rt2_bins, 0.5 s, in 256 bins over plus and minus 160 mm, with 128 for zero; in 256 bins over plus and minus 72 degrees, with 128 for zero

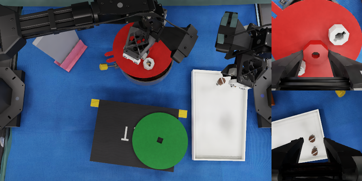R 66 -236 172, 8 29 -95, 96 -28 0, 37. L 125 -16 159, 0 3 -100, -87 49 1, 44. Camera -141 -7 792, 21 2 -98, 1 -100 -2

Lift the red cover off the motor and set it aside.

0 128 128 128 128 128 128 112 63 202 106 129 124 143 255
